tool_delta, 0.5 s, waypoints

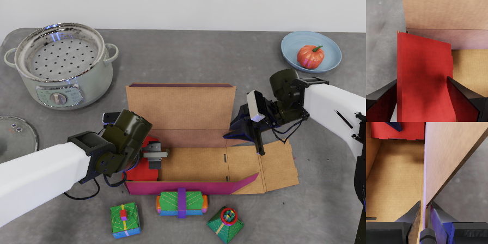R 119 623 401, -79 61 -1, -2 0 100, 12. L -98 625 335, 9 88 47, 100 -10 -1, 58. Camera 689, 1 82 57, 100 -1 0

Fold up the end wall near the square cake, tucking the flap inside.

R500500500500500500499 L493491510510500504480
